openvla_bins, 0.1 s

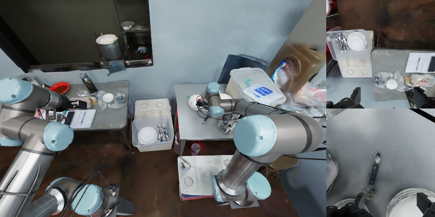R 326 8 1077, 11 42 90, -90 -34 27, 88. L -433 -3 696, -1 16 99, -100 7 -2, 88. Camera 971, -1 -62 -78

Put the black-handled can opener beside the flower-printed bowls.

126 130 130 128 129 129 255 128 128 128 128 128 128 255
